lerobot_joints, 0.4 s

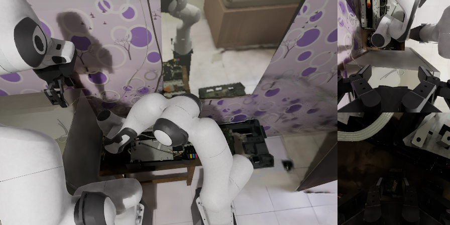R joints 38 34 17 -112 -14 142 85, 350 265 33, -4 -2 -100, -92 -39 4, 34. L joints 2 -37 6 -101 4 65 54, 269 303 628, 0 0 -100, -100 0 0, 85. Camera -193 -4 1135, 57 -4 -82, -10 -99 -3
{"right_j1.pos": 38.1, "right_j2.pos": 34.3, "right_j3.pos": 16.7, "right_j4.pos": -112.2, "right_j5.pos": -13.5, "right_j6.pos": 142.4, "right_j7.pos": 85.1, "right_grip.pos": 40, "left_j1.pos": 2.1, "left_j2.pos": -36.6, "left_j3.pos": 6.2, "left_j4.pos": -100.8, "left_j5.pos": 4.3, "left_j6.pos": 64.5, "left_j7.pos": 54.0, "left_grip.pos": 100}

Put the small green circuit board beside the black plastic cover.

{"right_j1.pos": 39.3, "right_j2.pos": 34.7, "right_j3.pos": 15.7, "right_j4.pos": -112.2, "right_j5.pos": -15.9, "right_j6.pos": 145.2, "right_j7.pos": 88.0, "right_grip.pos": 0, "left_j1.pos": 2.1, "left_j2.pos": -36.6, "left_j3.pos": 6.2, "left_j4.pos": -100.8, "left_j5.pos": 4.3, "left_j6.pos": 64.5, "left_j7.pos": 54.0, "left_grip.pos": 100}
